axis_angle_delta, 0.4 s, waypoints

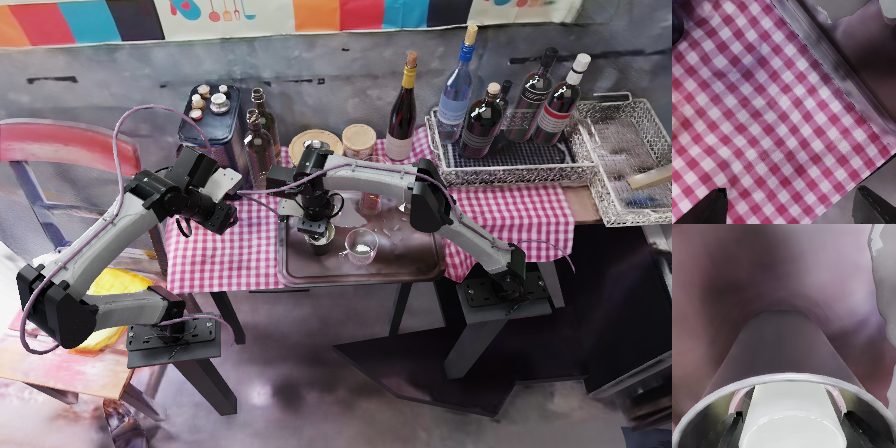R 188 36 86, 3 -4 -100, 92 -38 4, 37. L 182 243 204, 36 -32 -88, -67 -74 0, 50. Camera -446 76 1081, 54 -7 -84, -13 -99 0

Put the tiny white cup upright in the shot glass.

right position: -0.2 -0.2 0.0; gripper: 0.0
left position: -0.1 0.0 0.0; rotation: -0.11 -0.95 -0.29 0.4; gripper: 5.0
